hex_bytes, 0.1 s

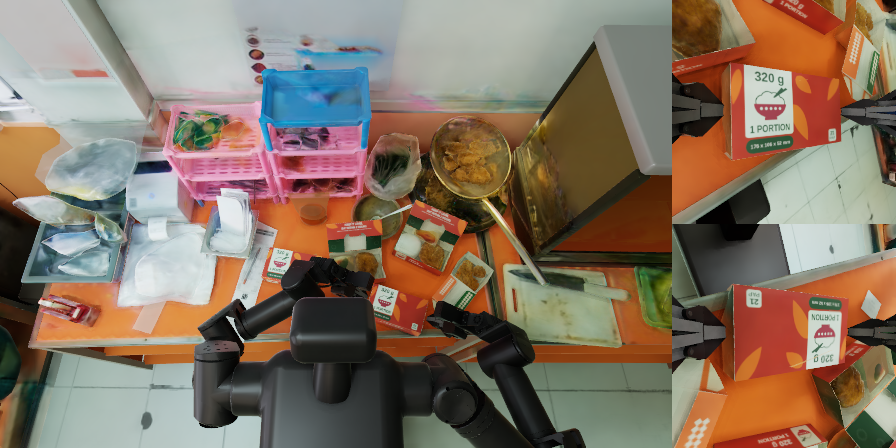R 300 1249 245, -51 83 24, 32 -8 94, 0. L 82 1249 323, 57 80 -17, -34 4 -94, 0. Camera 1300, 0 91 42, 100 0 0

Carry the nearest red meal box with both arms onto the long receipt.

7F77FD819800800800FFF7ED7FC8138017F8801FFF
